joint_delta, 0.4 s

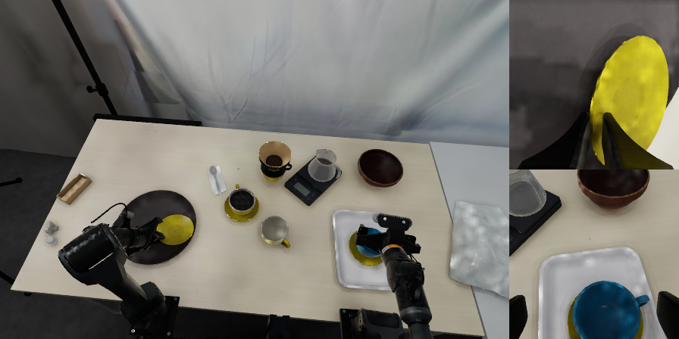R joints -3 46 -24 -5 27 7, 238 -330 191, 73 -8 -68, -11 -99 0, 99. L joints 45 94 -29 -52 48 47, 221 347 42, 37 -42 -83, 56 -61 55, 10. Camera -137 15 1023, 56 3 -83, 8 -100 2

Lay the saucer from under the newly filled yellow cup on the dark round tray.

R500500500500500500501 L514526510486472540498
